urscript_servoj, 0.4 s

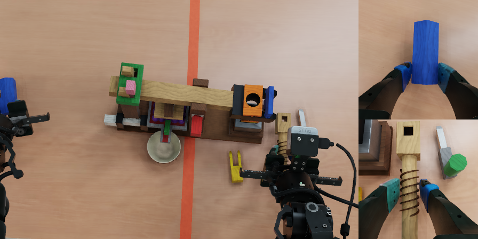R joints -16 15 -13 82 22 -10 -14, 253 -174 38, 71 1 -71, -5 -100 -6, 20. L joints -3 -28 2 60 -30 -1 24, 321 321 42, 63 12 -76, 19 -98 0, 27. Camera 44 4 914, 29 1 -96, 3 -100 0
servoj([-0.2768, 0.2596, -0.2270, 1.4282, 0.3778, -0.1820, -0.2466]) # right
rq_move(200) # right
servoj([-0.0557, -0.4849, 0.0281, 1.0434, -0.5272, -0.0224, 0.4251]) # left
rq_move(179) # left

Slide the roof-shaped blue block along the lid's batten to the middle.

servoj([-0.5142, 0.4402, -0.1708, 1.7308, 0.4730, -0.0392, -0.3151]) # right
rq_move(255) # right
servoj([0.2182, -0.4844, 0.0047, 1.4707, -0.5278, 0.1011, 0.5421]) # left
rq_move(255) # left
